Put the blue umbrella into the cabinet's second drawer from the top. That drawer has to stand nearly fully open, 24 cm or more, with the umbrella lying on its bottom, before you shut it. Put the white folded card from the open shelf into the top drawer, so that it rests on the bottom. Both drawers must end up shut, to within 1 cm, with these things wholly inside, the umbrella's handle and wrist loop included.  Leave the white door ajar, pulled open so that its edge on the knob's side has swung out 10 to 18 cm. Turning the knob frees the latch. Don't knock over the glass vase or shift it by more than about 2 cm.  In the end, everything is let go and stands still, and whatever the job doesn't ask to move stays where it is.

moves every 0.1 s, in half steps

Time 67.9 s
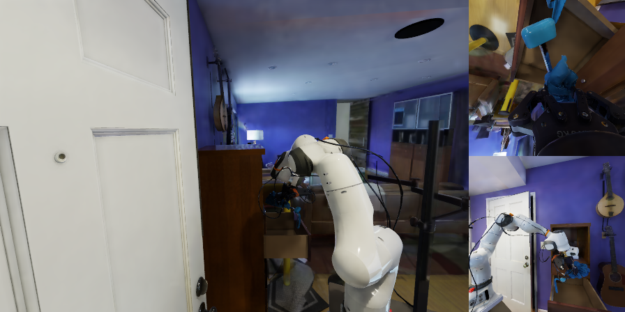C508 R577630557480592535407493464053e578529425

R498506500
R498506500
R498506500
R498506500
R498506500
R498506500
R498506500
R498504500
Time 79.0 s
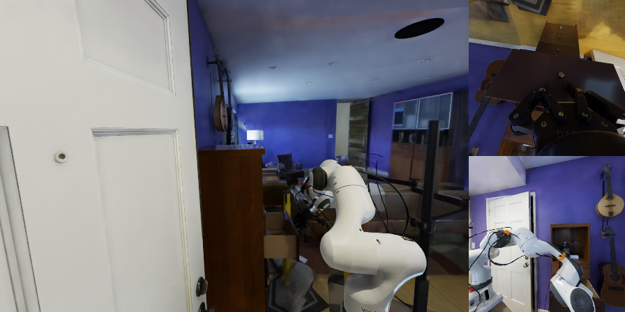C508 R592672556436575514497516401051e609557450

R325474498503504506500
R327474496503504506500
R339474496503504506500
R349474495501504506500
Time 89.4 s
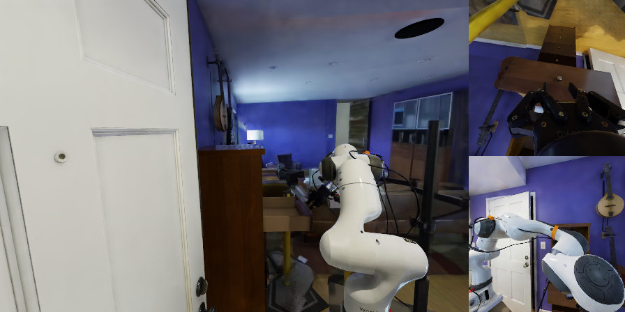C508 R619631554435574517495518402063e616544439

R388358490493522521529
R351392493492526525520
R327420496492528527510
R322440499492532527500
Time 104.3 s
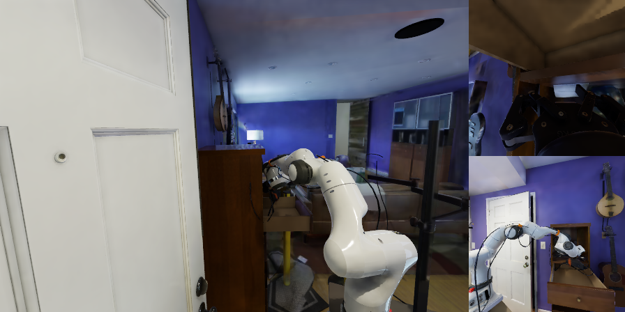C508 R526623583430556544447500415087e583548445

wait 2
R503498496
R503500496
R503500496
R503500496
R501500496
R501500496
R501500496
R501500496
R501500496
R501500496
R501500496
R501500496
R501500496
R494498483500492502500
R490498472501486504500
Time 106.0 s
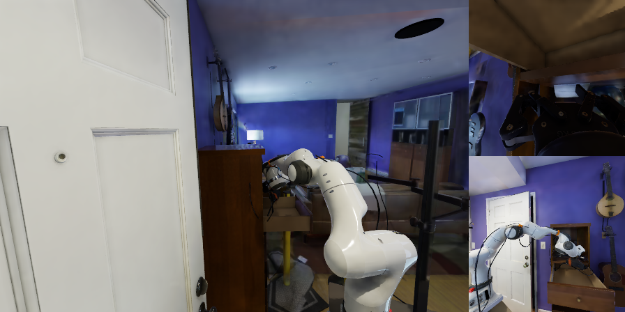C508 R526623583430556544447500415087e583548445

R485496460501478504500
R484494453503472505500
R485492449505470505500
R485492445505470507500
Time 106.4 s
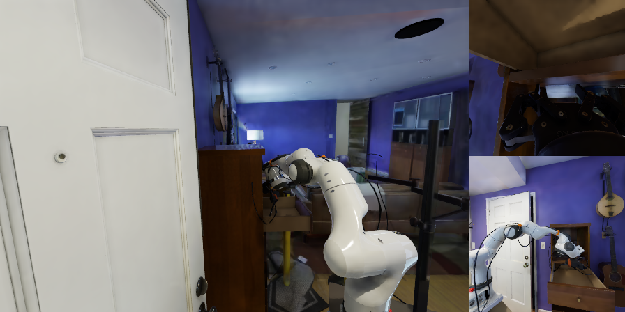C508 R523623578425555536456499410087e584547444

R478492458505474505500
R470492471504478503500
R458492486504482503500
R448494495504484501500
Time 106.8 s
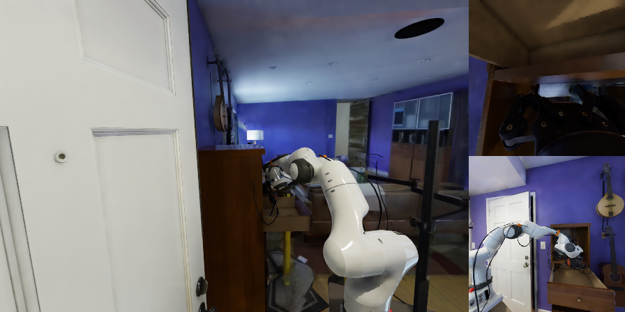C508 R519622574421553530463498407087e584547444

R445496504504484499500
R442500512504486499500
R441504520502486498500
R440508522500488498500
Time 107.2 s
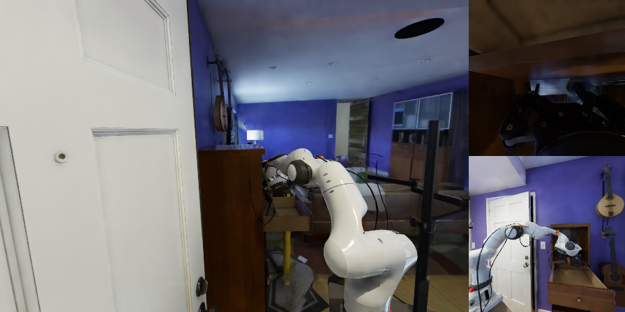C508 R511621573419553527468500405087e582549445

R447508531500488498500
R451508535500488500500
R456508540500486500500
R460510543500486500500
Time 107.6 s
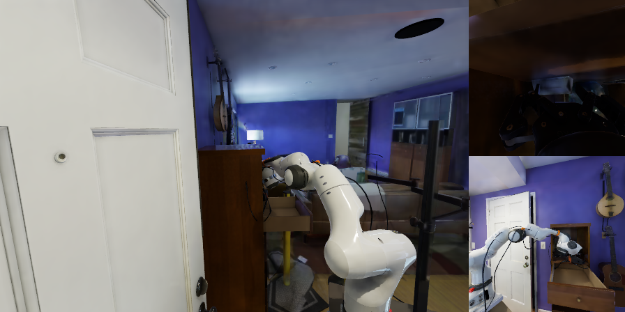C508 R504621575418553523472499404087e579555448

R473512537502490498500
R484512530502494498500
R493512521
R498508514
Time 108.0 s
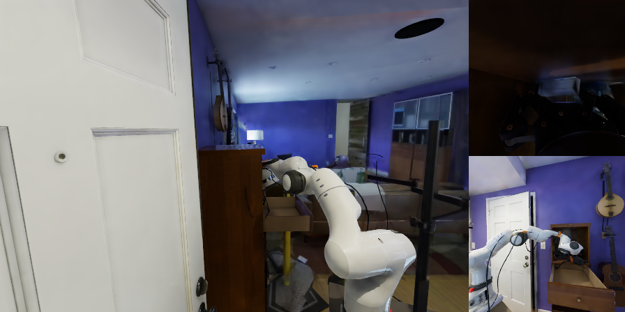C508 R501621578417552522474500403087e578560451

R500506512
R501506510
R501504510
R501500508
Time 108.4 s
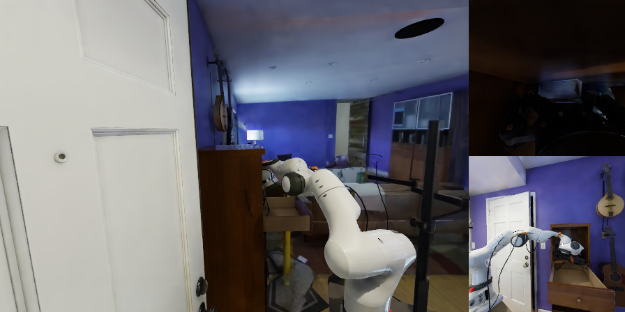C508 R501623579418553521475500403087e578562451

R501496506
R501494504
R502494502
R502496500
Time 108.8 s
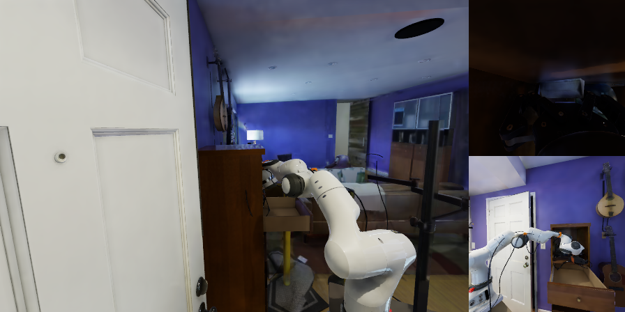C508 R501622580418553521476500403087e578564452

hold
hold
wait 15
R512496504500506500500
R523494509500510500500
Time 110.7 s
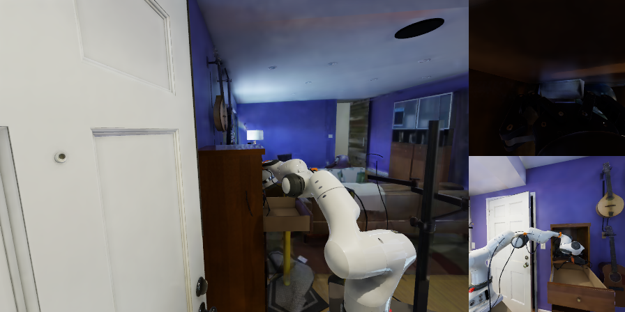C508 R501623580418553521475500403087e578564452

R534492515500516500500
R540488518500520500500
R540486516500522502492
R538486515500522502492
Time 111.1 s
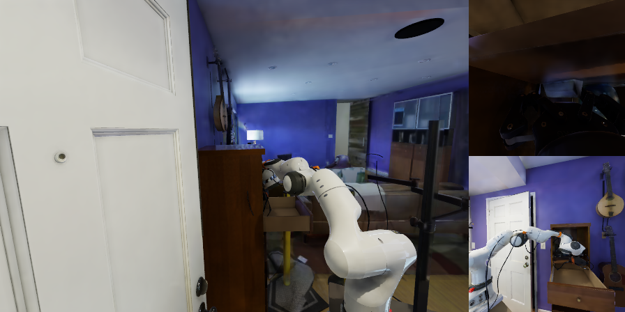C508 R507622583420554527468500405082e580561451

R533488511502522502490
R529492508502522502500
R525494506502522502488
R524494503502522502493
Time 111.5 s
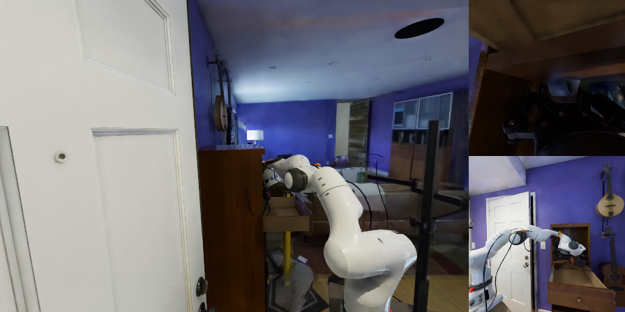C508 R512622585423554534460500408070e580557450

R522494505502522502487
R520494505502522502493
R510494501502518502487
R499494496502516500493
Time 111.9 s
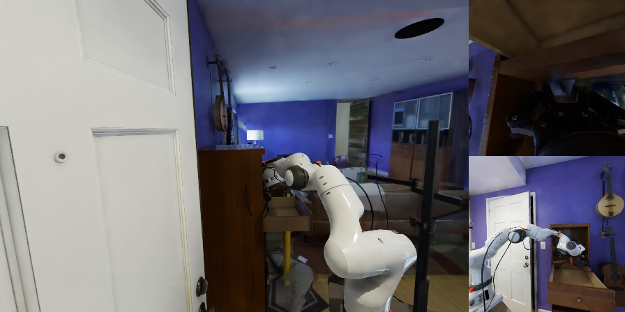C508 R515621585426554540452499412055e580554448

R491494495502514500486
R487494494502512500491
R488494496502510502460
R494496499502508502460
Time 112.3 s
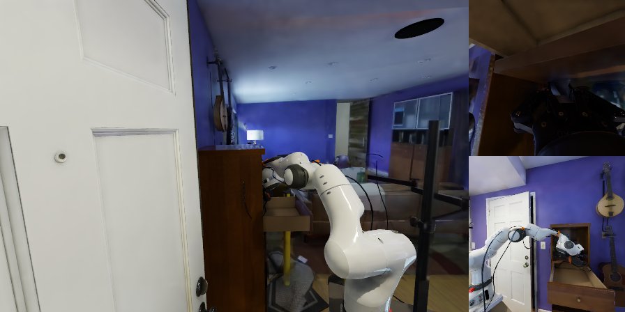C508 R513621585427554542450500413038e579553447

R500496500502508502460
R502496502502508502466
R500496502502508502466
R500496502502506502467
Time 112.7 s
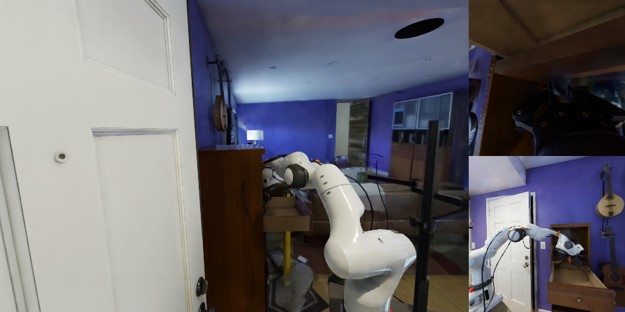C508 R513621585428554543448499414034e579553447

R498496500
R498496500
hold
hold
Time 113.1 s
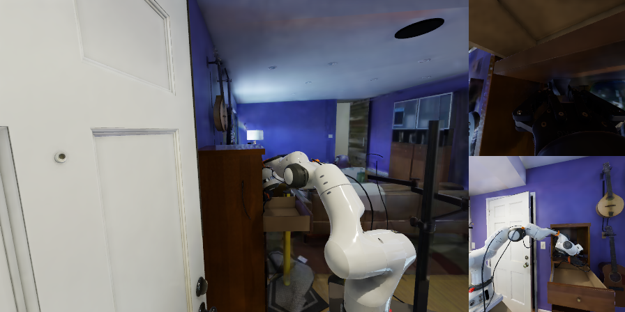C508 R513621585428553545447499415034e579552446

hold
hold
hold
hold
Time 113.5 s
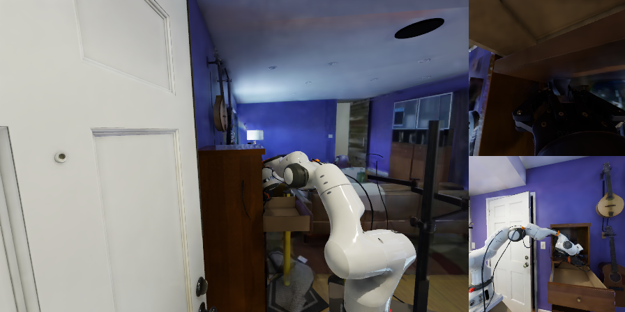C508 R513621585428553545447500415034e579551446

R511488491
R523476483500502498490
R540468475498504498490
R553462469498506498490
R579466467496516497490
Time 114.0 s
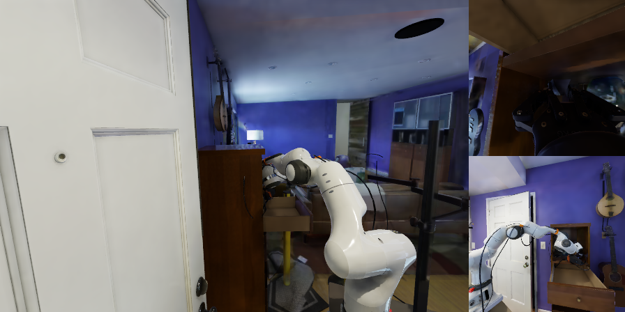C508 R518616583429553547445500417034e581547443

R604472464496524497490
R620480462495530495490
R627484461495532495490
R627486461495534495490
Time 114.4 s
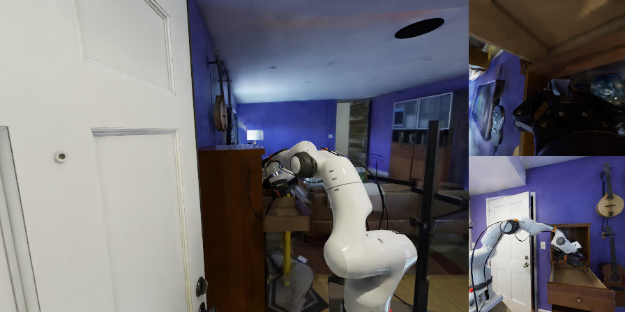C508 R535613580439555557432500427034e584538436

R625486461494534497490
R622490463494534497490
R622492465494534497490
R599520470492532497490
